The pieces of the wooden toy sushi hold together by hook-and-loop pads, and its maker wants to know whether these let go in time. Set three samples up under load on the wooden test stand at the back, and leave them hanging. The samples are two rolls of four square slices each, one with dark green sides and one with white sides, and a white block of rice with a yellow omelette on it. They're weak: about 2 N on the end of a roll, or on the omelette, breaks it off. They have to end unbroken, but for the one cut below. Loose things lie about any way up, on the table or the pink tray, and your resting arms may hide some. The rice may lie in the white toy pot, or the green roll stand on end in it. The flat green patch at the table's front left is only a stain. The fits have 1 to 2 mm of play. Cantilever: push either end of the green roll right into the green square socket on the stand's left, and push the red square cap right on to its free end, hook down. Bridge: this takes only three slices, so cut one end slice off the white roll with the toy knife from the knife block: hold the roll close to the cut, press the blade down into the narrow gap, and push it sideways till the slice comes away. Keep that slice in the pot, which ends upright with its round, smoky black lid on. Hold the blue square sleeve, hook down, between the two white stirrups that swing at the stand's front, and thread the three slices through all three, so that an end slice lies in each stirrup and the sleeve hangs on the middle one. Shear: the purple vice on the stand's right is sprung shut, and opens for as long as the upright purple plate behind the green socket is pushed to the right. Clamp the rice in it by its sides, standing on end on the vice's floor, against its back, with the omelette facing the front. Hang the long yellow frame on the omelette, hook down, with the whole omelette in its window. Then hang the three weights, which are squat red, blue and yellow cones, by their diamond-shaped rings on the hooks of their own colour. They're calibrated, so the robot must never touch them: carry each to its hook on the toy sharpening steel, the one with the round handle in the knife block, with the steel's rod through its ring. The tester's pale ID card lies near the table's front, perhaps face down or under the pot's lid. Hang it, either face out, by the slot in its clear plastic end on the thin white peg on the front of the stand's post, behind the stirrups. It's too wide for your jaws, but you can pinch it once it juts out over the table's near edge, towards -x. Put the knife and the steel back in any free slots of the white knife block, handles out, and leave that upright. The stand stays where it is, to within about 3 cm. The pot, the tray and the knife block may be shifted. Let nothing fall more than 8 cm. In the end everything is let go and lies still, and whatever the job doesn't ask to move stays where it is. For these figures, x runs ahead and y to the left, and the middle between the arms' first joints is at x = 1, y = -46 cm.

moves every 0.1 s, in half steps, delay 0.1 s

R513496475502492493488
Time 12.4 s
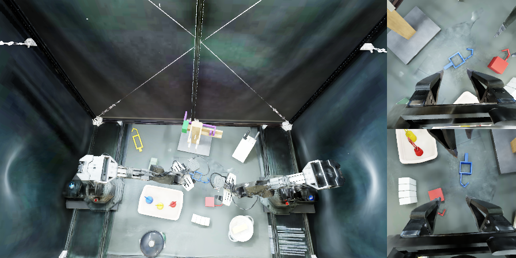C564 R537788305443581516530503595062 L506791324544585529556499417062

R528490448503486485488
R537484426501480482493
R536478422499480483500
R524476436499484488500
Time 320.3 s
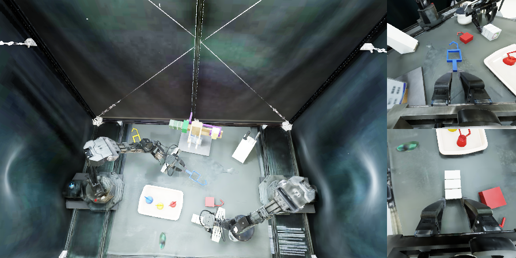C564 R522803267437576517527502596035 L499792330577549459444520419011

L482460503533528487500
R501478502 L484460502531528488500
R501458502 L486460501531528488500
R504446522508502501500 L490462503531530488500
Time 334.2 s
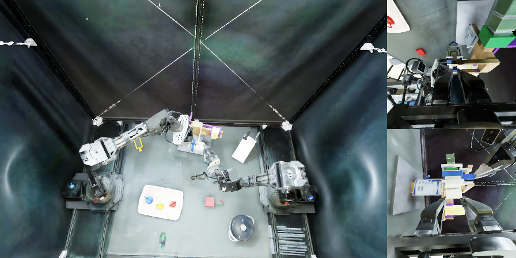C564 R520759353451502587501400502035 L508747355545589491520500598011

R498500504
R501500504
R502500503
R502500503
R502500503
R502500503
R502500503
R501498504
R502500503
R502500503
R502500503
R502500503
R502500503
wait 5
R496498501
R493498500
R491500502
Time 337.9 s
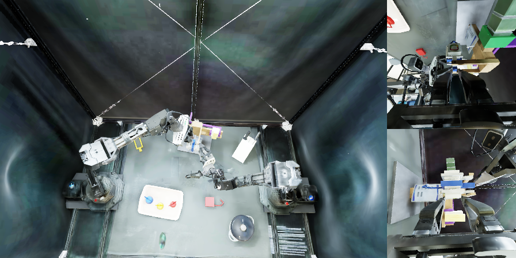C564 R515759355451501587501400502043 L508747355545589491520500598019

hold
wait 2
R508502484 L491484502
R516502468 L484468502
R523502455 L476454505
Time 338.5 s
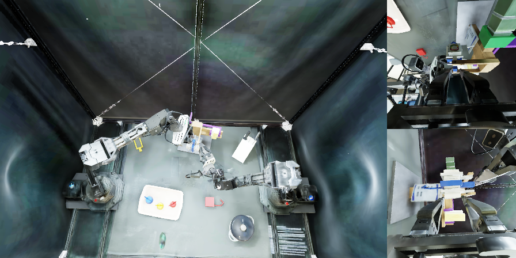C564 R515759355452501588501400502045 L507746355544589491520500598024

R526502445 L473448511
R527502459494496502500 L453464518503510500500
R525506473489492506500 L434482525504520502500
R521508484489494506500 L441494525504516502500
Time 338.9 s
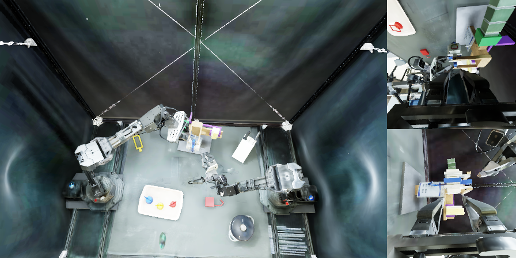C564 R518760348451502587501400503045 L501739356544589490525498597024

R518510491486492505500 L437514523501516504500
R518514494484490505500 L435530520502520506500
R518516494482490506500 L427536520500522507500
R518518497479490506500 L425542524500522507500
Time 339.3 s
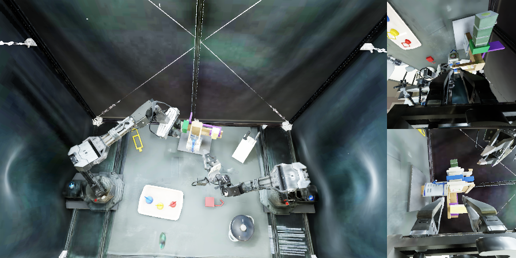C564 R520762346447508584504401512045 L490740360541590488537496593024

R520518500479490506500 L427548523502522509500
R520520503479490506500 L427552523502522509500
R517514502485494504500 L453538514499514506500
R517518502485494504500 L453540514499512506500
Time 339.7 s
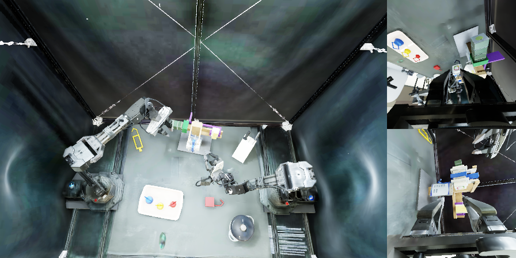C564 R522765346442515580507403523045 L479746364537592484550495586024

R517520502481492505500 L445548514499516506500
R520524503478490507500 L435558520500520507500
R517518502484494505500 L451544518499512506500
R517520502482494503500 L452546516499512506500
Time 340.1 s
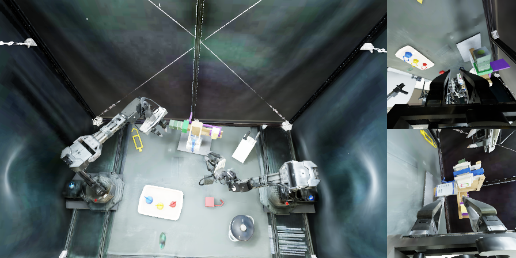C564 R524768346437521575509406534045 L470753366533593481559495580024

R517522499478492504500 L447552516500516507500
R520526503476490505500 L435560520500518507500
R517520502482492503500 L451544515499512506500
R516522501482492503500 L451546515499512506500
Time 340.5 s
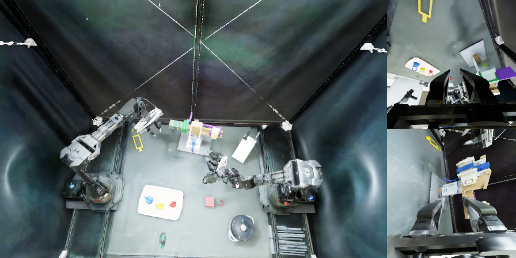C564 R525771347433527569510411545045 L461760369529594480567495574024

R516524498478492504500 L447554516500516507500
R519528498475492504500 L436564519499518508500
R516522498482494503500 L453552514498512507500
R516522495481494502500 L453554511496512508500
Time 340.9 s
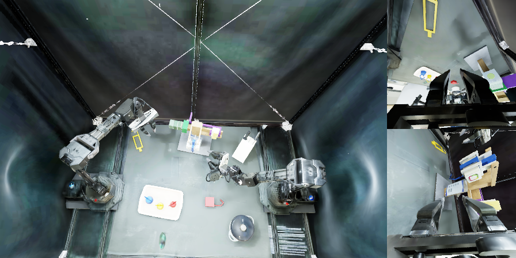C564 R526774347429533562511418556045 L453766372525595480574494567024

R517526492477492503500 L447562513498516507500
R520528493474492502500 L438570515496518508500
R521530491470492500500 L433572518496518508500
R520532487467492500500 L434572515496518508500
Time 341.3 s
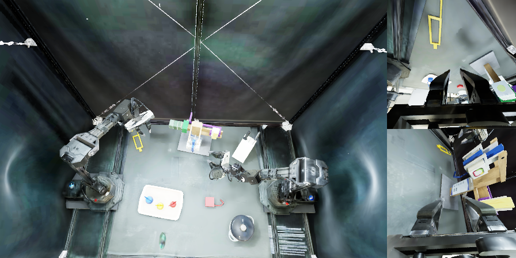C564 R527777346425539554510427567045 L445774375521595479581495558024

R519528488472494499500 L443564511498514507500
R519530483469496496500 L443564511498514507500
R520530477462498494500 L439568512498518507500
R517524482472500493500 L452554506495512506500
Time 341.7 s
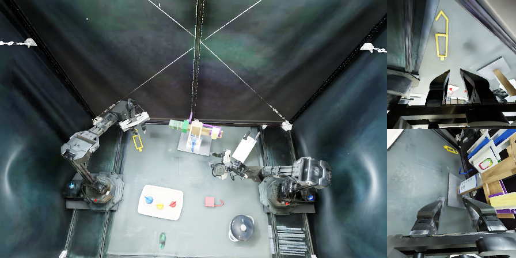C564 R529781344423548543508442581045 L435782378517596478587496549024

R515520481472502493500 L455550504495510506500
R513516475467504493500 L454554505496514505500
R511512469460508490500 L454552505496514505500
R508508468460510488500 L458548504496510505500
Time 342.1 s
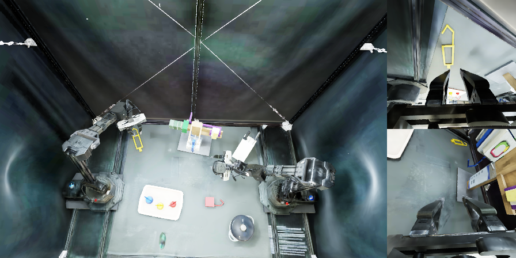C564 R531785340426559533508459591045 L428789380513597478591497541024

R505504461461510485500 L473534498496504505500
R504498456461512485500 L485526494495502504500
R501494446461512485500 L491520492494500502500
R500492444465512484500 L492518493494500502500
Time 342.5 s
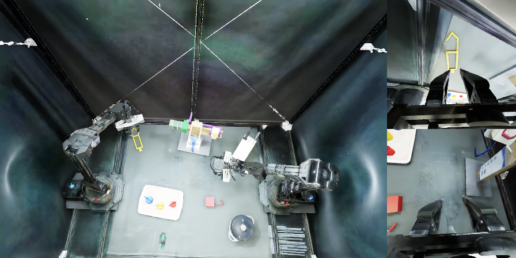C564 R533786335435572523513481597045 L425792381512597479592497539024

R499494456477506487500 L491518492492500503500
R499494463484506489500 L494516492492500503500
R500492467486506491500 L494516492494500502500
R498490468487506490500 L494514495
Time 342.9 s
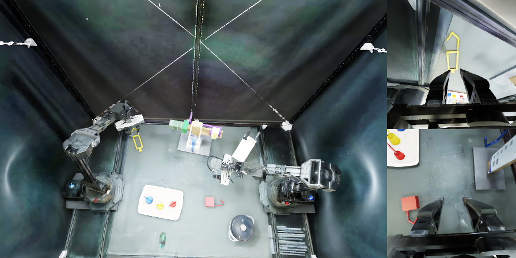C564 R534785328442580516518494598045 L425792381512597478592498538024

R498492471488504491500 L494514495
R497492480494502495500 L495514494
R498494481495504496500 L495514494
R497492480495506496500 L492514493
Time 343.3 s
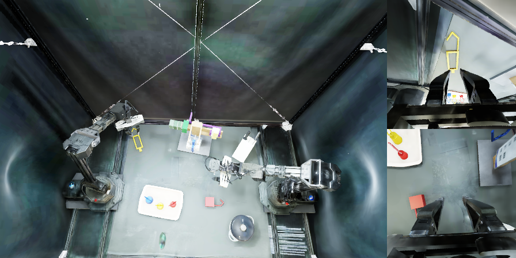C564 R534785325447584513522499598045 L425792381512597478592498538024

R497492477496506495500 L492514493
R497492477496506495500 L495514494
R497492482 L495514494
R496494488 L492514493
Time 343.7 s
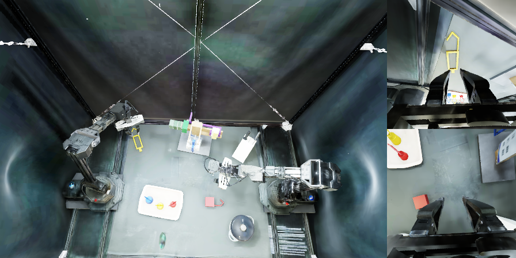C564 R534784322451586513527500596045 L425792381512597478592498538024

R497494492 L492514493
R497496492 L495514494
R497496492 L495514494
R497496492 L492514493
R497496492 L492514493
R497496492 L495514494
R497496492 L495514494
R496496495 L492514493
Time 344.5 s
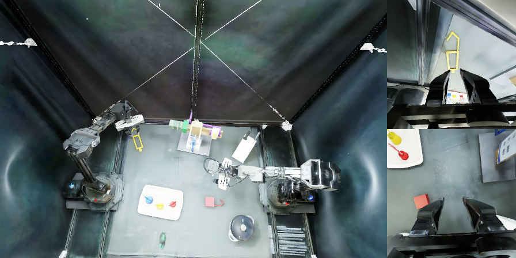C564 R534784322451586513527500596045 L425792381512597478592498538024

R499498496 L492514493
L492514493
L495514494
L495514494
L494512495
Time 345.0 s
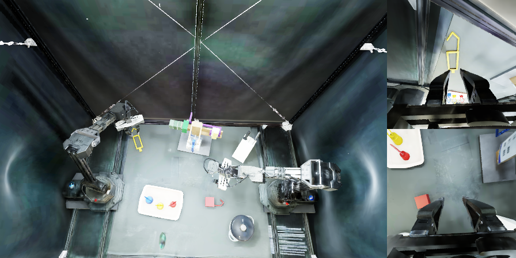C564 R534784321451586513526500596045 L425793381511597478592498539024

L494512495
L494512495
L495512494
L496510495
L496510495
L495508496
L495508496
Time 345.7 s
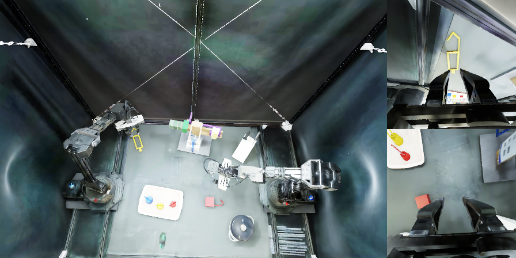C564 R534784321451586513526501596045 L424793381511597477592499539024

L498506497
L496506495
L498506497
L498506497
L498506497
L498506497
L498506497
L498506497
L498506497
L498506497
L498504497
L498504497
L498504497
L498504497
L498504497
L497504500
L497504500
L497504500
L497504500
hold
L499502498498500501536
L499502498498500501536
L498502501500500500522
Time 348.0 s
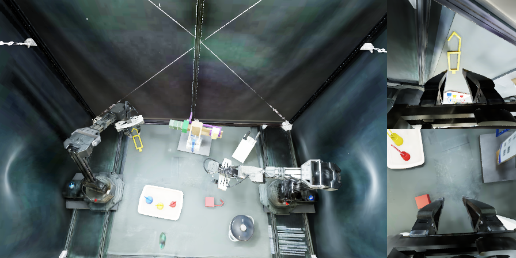C564 R534784321451586513526501596045 L424794380511597476592499539047

hold
hold
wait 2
L502520496
L504536492
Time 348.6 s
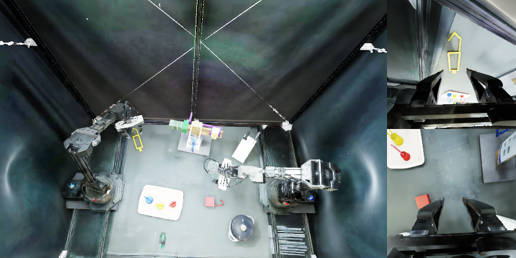C564 R534784321451586513526501596045 L424794380511596476592499538059

L506534491
L508530491
L507528490
L507526490
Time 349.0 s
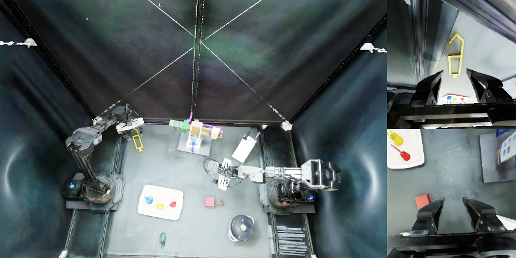C564 R534784321451586513526501596045 L424800380511597476592499539059

L508522491
L510518490
L510512493
L510512493
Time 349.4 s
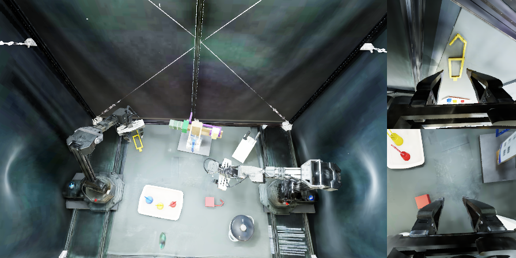C564 R534784321451586513526501596045 L424804379511597476592499540059

L508516491
L508518491
L510512493
L510506493
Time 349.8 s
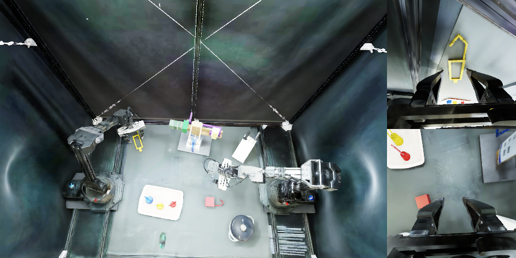C564 R534784321451586513526501596045 L424806378511597476592499540059

L508504494
L508504494
L508504494
L508504494
L508504494
L508504494
L508504494
L508504494
L508504494
L508504494
L508504494
L508504494
L508504494
L508504494
L508504494
L508504494
L508504494
L508504494
L508504494
L508504494
L508504494
L508504494
L508504494
L508504494
L508504494
L508504494
L508504494
L508504494
L508504494
L508504494
L508504494
L508504494
L510504493
L511506491
L511506491
L511506491
L511506491
L511506491
L511506491
L511506491
L511506491
L511506491
L511506491
L511506491
L511506491
L511506491
L511506491
L511506491
L511506491500502500494
L511506491500502500494
L511506491500502500489
L511504491500502500489
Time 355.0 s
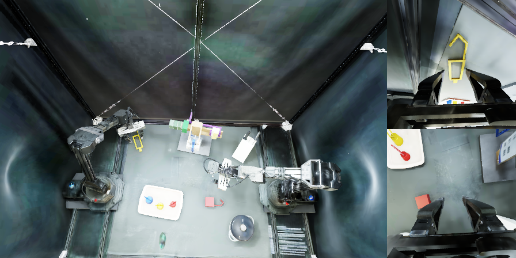C564 R534784321450586513526501596045 L424806378511597477592499540053

L511506494500502500489
L511506494500502500489
L510506493500502500489
L511506491498502501489
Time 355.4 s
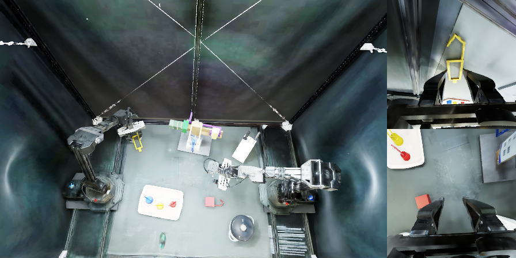C564 R534784321450586513526501596045 L424806378511597477592499540039

L511504494500502500489
L511504494500502500494
L511504494500502500494
L511484494500502500494
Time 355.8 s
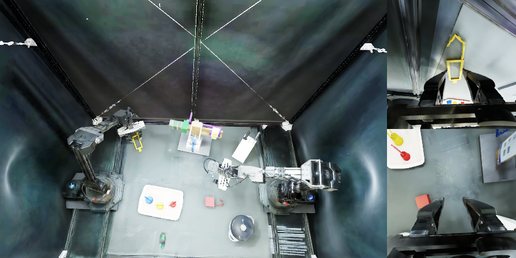C564 R534784321450586513526501596045 L424806378511597477592499540039

L511464494500502500504
L529458482500494500500
L550456479503486500500
L568468468503480500500
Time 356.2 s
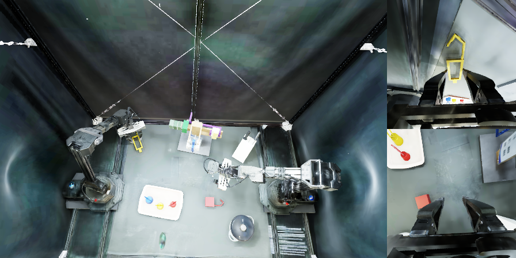C564 R534784321450586513526501596045 L426803376511596476591500542039

L578480458503478500500
L570486459503480500500
L570490456502480499500
L572490455502476499500
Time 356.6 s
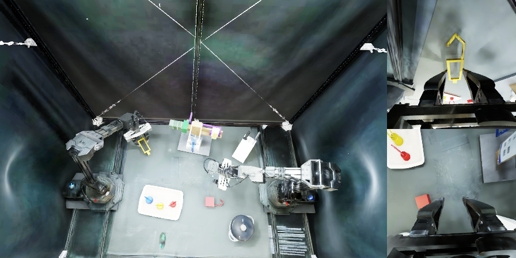C564 R534784321450586513526501596045 L437800370513597478584502555039

L573492454503476500500
L575490453504476499500
L575492450503476498500
L575492450502476499500
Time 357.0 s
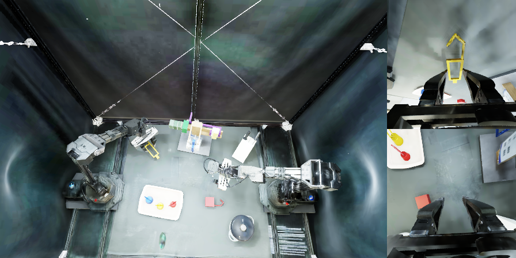C564 R534784321450586513526501596045 L449800362515597481573502568039

L575492447502476499500
L575490447502474499500
L574492446503474498500
L574492446502476496500
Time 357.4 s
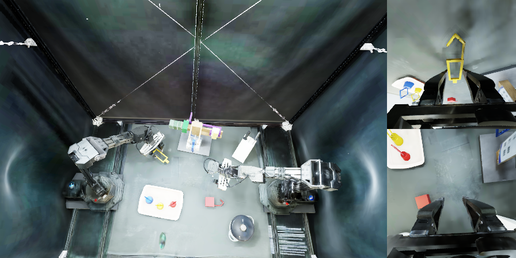C564 R534784321450586513526501596045 L461800354517597484561502580039

L574492446502476496500
L573492444502476496500
L574492446502474496500
L574492446502474496500
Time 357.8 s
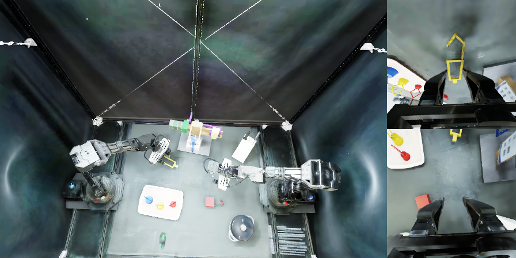C564 R534784321450586513526501596045 L473800345521597488546502589039

L569494452502478496500
L563496457502482496500
L556500465502486496500
L550500469502488496500
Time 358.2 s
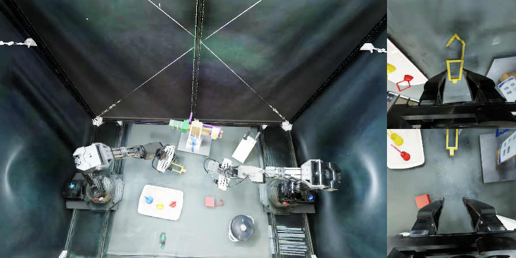C564 R534784321450586513526501596045 L483800337523597491532501595039

L539500475500492497500
L525506483
L517510492
L513514497
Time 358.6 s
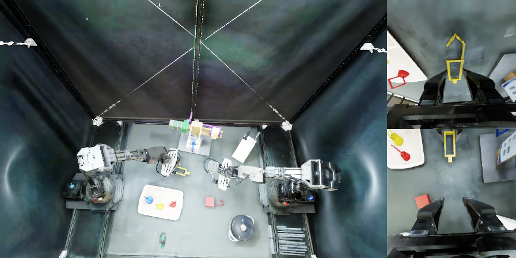C564 R534784321450586513526501596045 L487801333524597493527501596039

L512510496
L509510496
L508512494
L505516494
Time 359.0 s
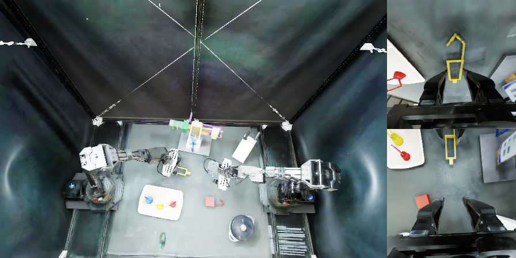C564 R534784321450586513526501596045 L488804334524597493527500596039

L504512492
L501508492
L501504492
L501504492
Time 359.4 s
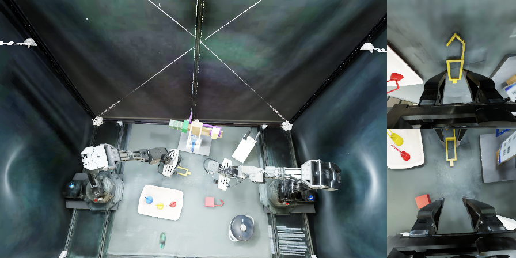C564 R534784321450586513526501596045 L488805334525597493527500596039

L501502492
L501500492
L501500492
L501500492
L501500492
L501500492
L501502492
L502500493
hold
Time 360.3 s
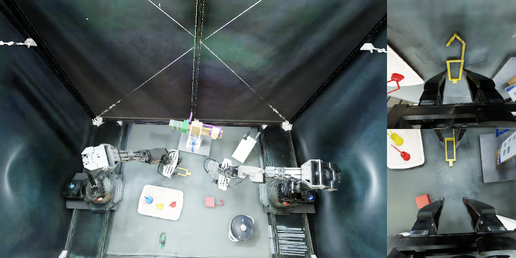C564 R534784321450586513526501596045 L488805333525597493527500596039

hold
hold
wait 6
R500500500500500500515 L498500501500500500516
R500500500499500498515 L498500501500500500516
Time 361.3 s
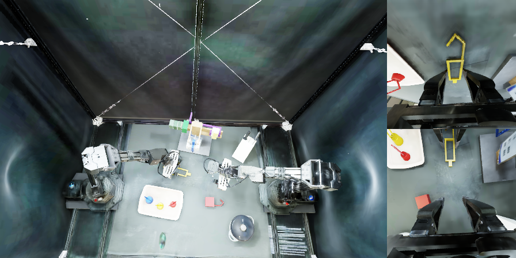C564 R534784321450586513526501596048 L489805333525597493527500596041

R500500500500500500509 L501500502502500499511
hold
hold
hold
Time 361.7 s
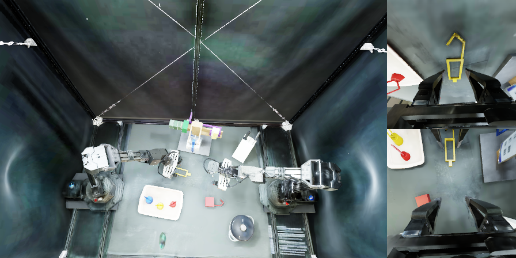C564 R534784321451586513527501596060 L489806333525597493527500596054

hold
R472508506 L494478502
R445516514502500503500 L488456504
R425522520502500506500 L482438493499498498500
R420526521502500506500 L479432486
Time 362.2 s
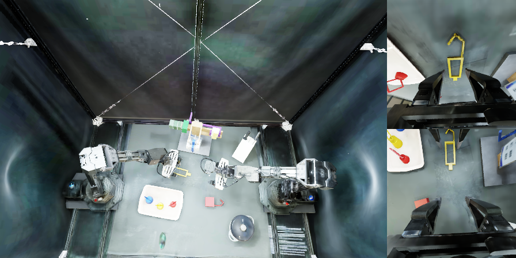C564 R528786322450586513526500596060 L487802332525597493528500596054

R435520517500502507500 L482446483500496497500
R441518518502502506500 L478448471499496496500
R441518518502502506500 L473444458499496496500
R443518518 L473446455501496494500
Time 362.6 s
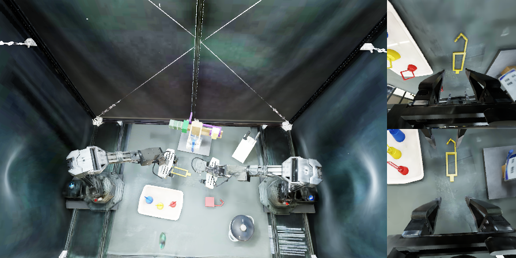C564 R517790325447584514526500596060 L484792329526596493525500597054

R451516515501500504500 L472448451500496493500
R457510516 L468448449500496493500
R461508515501502504500 L467452450498496494500
R470506513 L469452450498496494500
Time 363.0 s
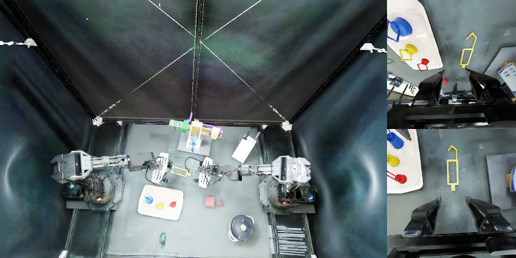C564 R509793326446583514526500597060 L479783320531595494523499597054

R474504512501502504500 L470458455498496494500
R479502511 L474464459499496496500
R487500510 L483480475
R492496509 L485484481499498498500
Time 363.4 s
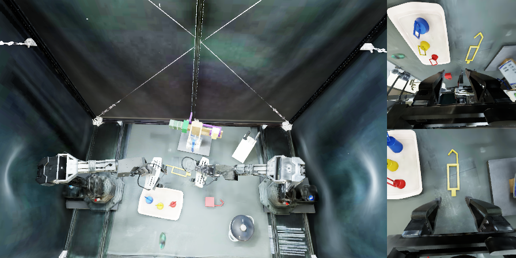C564 R505795327445582514526500597060 L474776312534594494520499598054

R494494509 L487486483
R496494508 L487486483
R498494507 L489488483499500498500
R498494507 L492492486
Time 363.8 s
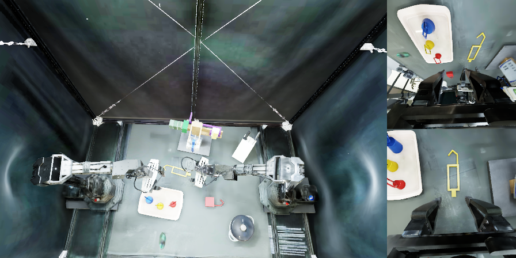C564 R505795327445582514526500597060 L471773309536593494520499598054

R498494507 L493492490
R498494507 L493494490497498500500
R498494507 L493494488
R498494507 L493492488
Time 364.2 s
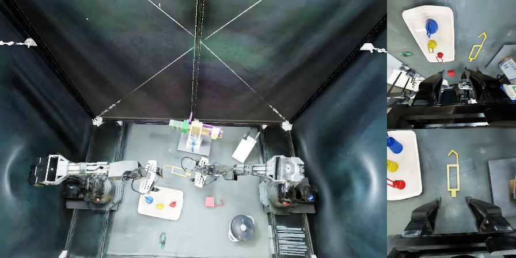C564 R505795327445582515526500597060 L470771308537593493520499598054

R498496507 L496498491
R500498503
hold
hold
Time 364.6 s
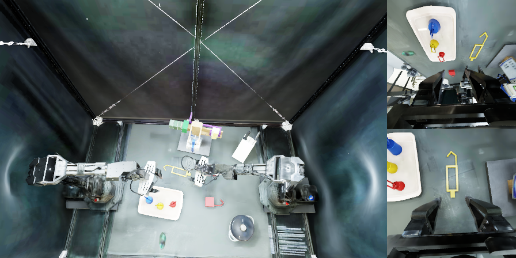C564 R504794328444582515527501596060 L469770306537593493519500598054

hold
R488512504
R480528507
R483526508
R485524507
R484524505
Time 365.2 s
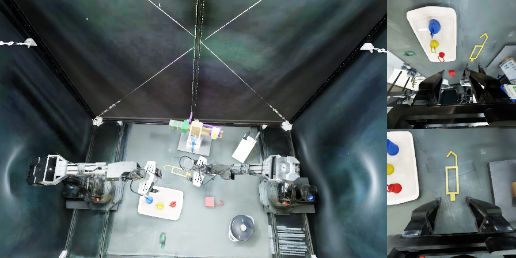C564 R502798329444582515527501596060 L469770306537593493519500598054

R484526505
R488518504
R490514503
R491514504
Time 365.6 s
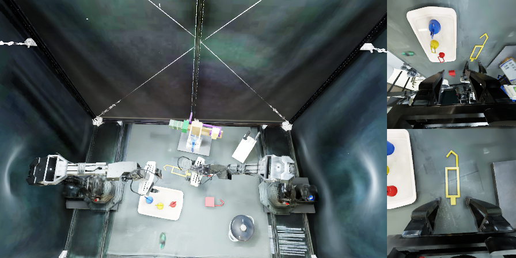C564 R499801329444582515527501596060 L469770306536593493519500598054

R491516504
R492512503
R492512503
R492512503
